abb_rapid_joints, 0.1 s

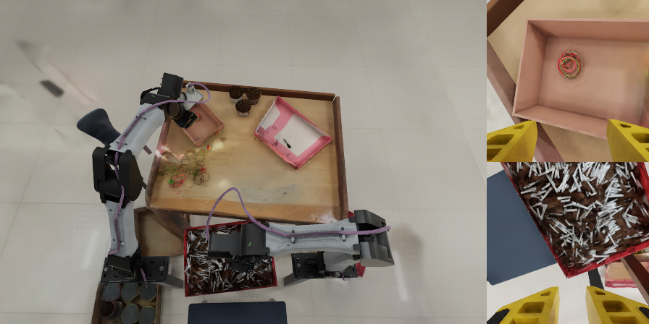R joints 87 86 65 -64 0 18, 14 -37 110, 0 9 -100, 93 -36 -3, 19. L joints -16 124 110 -45 0 30, 525 163 134, 51 -14 -85, -64 -72 -26, 50. Camera -107 -20 970, 46 -3 -89, -2 -100 2
T_ROB_R: MoveAbsJ [86.9,86.3,65.2,-63.8,-0.1,18.2], vmax, fine, tool0;
T_ROB_R: g_MoveTo 18.6;
T_ROB_L: MoveAbsJ [-15.6,123.5,110.3,-44.8,0.0,30.1], vmax, fine, tool0;
T_ROB_L: g_MoveTo 50.0;

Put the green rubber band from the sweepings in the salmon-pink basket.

Stop;
